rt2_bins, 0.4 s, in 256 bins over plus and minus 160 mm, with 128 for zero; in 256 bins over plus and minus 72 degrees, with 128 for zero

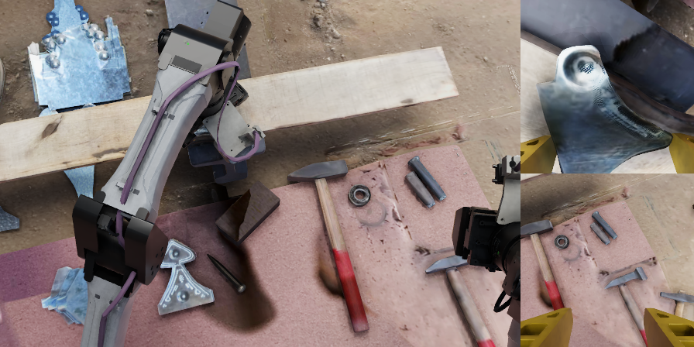R 275 -277 299, 49 -1 -87, 0 -100 1, 47. L 448 122 139, 8 9 -99, -74 67 0, 73. Camera 63 -9 1063, 31 3 -95, 11 -99 0

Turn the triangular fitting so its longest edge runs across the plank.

0 128 128 128 128 128 128 125 128 128 131 128 127 129 67
